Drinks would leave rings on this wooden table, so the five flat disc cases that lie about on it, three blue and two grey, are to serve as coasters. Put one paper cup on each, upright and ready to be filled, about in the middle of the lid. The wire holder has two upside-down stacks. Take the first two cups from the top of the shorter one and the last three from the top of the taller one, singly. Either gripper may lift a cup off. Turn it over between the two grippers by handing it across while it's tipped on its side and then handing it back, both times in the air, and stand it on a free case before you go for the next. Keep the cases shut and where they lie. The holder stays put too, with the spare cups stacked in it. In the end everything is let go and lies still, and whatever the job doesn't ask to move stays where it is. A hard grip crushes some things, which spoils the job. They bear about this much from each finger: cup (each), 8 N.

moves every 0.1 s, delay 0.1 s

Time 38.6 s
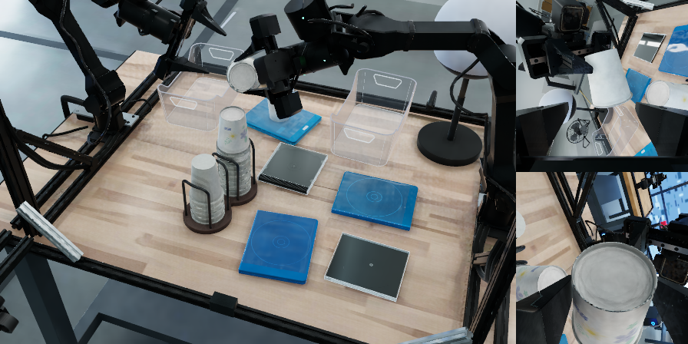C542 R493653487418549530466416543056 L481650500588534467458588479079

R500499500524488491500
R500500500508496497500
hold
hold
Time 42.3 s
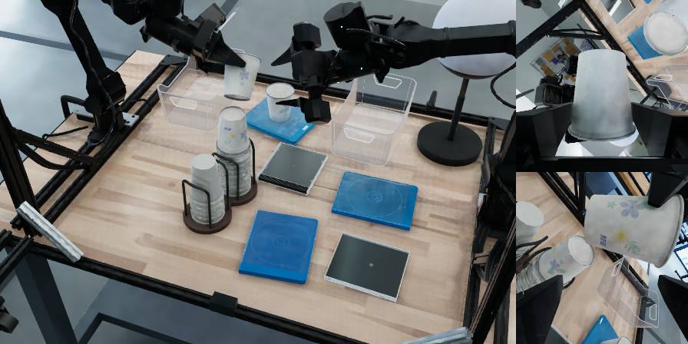C542 R510659490418548529492439579073 L495655495588534467502566575064

R500499500453524517500 L500501500549518482500
R500499500453525517500 L500500500549517481500
R493501502472515510500 L500500500530510489500
R485503505491505504500 L501500500510503497500
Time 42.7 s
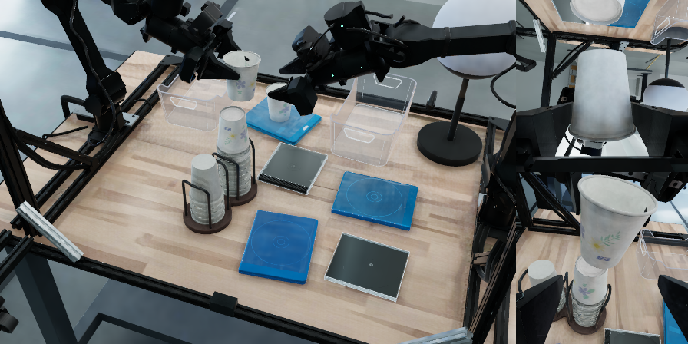C542 R509659490417547529532498595073 L495655495588534467534504594064

R475506509501499500495
R468507512500500500495
R469507511500500500495
R475506509500500500495
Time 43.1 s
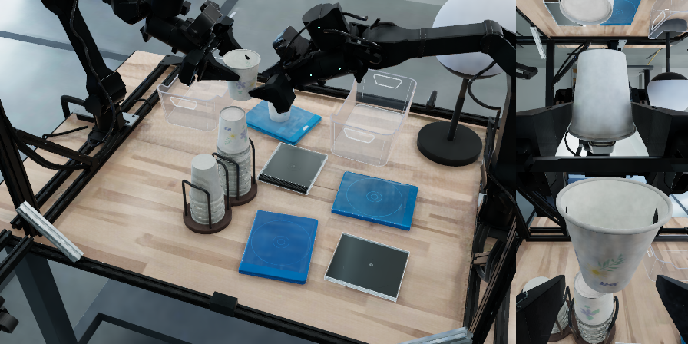C542 R499662493417547529534501594069 L495655495588535467535501594064

R480504507500500500495
R488503504500500500495
R494501501500500500495
R498500500500500500495
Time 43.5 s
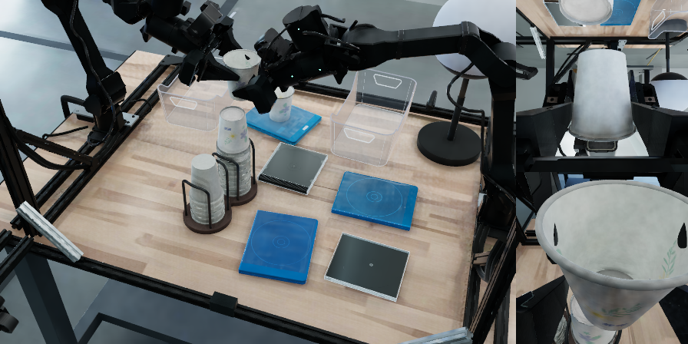C542 R492664496417547529534501594063 L495655495588535467535501594064

R499499500500500501495
R500500500500500500495
R501500500500500500495
R500499500500500500495
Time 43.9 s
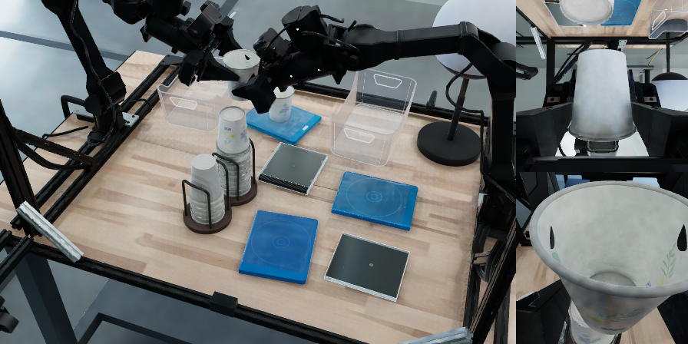C542 R492664496417547529534501594057 L495655495588535467535501594064

R500501499500500500495
R500499500500500500495
R500500500500500500508
L499499501500500499516
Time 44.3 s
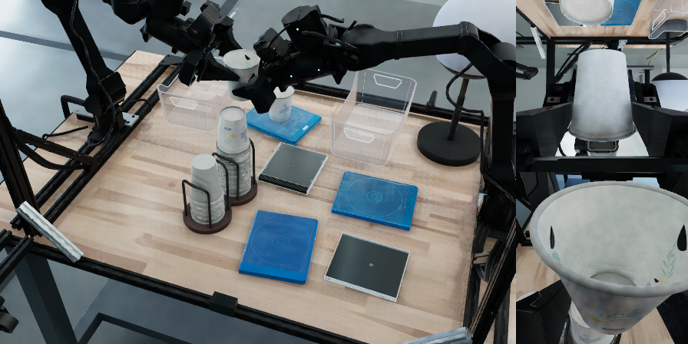C542 R492664496417547529534501594057 L495655495588535467535501594064

L497499501500500500516
L490492504500500500511
L484485506
R503504494 L478480509
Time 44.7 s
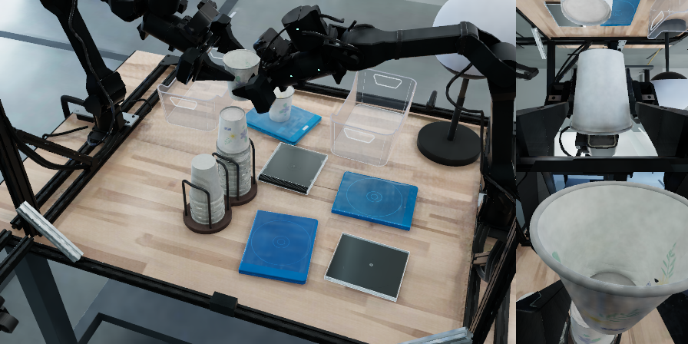C542 R492664496417547529534501594057 L493654496588535467535500594079

R506506487 L474478510
R509511477 L481483507
R512513471500499500500 L489490504
R512515469 L494494503
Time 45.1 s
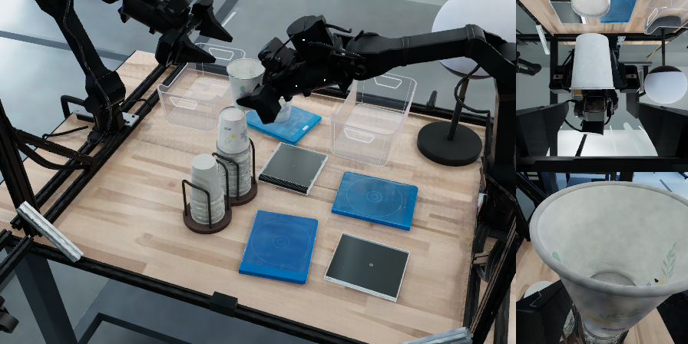C542 R495667489417547529533501594057 L485646498588535467535500594079

R513514470500496500500 L496496501
R513514469500494500500 L498498500
R513515469500493500500
R508510478500495500500
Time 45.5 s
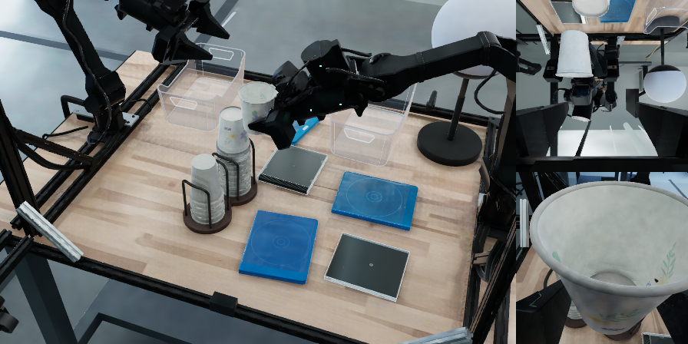C542 R500672477415547524527501596057 L483645499588535467535500594079

R508510479500495500500
R511512474500495500500
R513516467500493500500
R509510479500495500500
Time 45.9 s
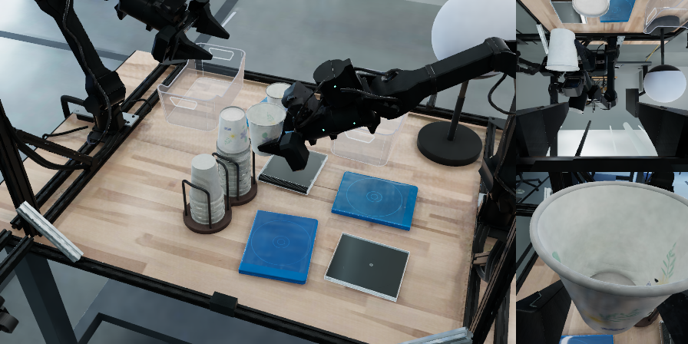C542 R504677466413547517519501598057 L483645499588534467535500594079

R508513482500495500500
R509519478500494500500
R511526472500493500500
R507517483500495500500
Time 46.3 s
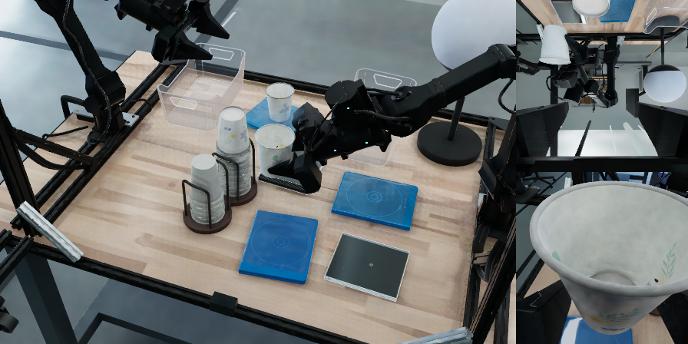C542 R508683457412547510512501599057 L483645499588534467535500594079

R504520489500495500500
R504527490500494500500
R505536487500493499500
R503524492500495500500
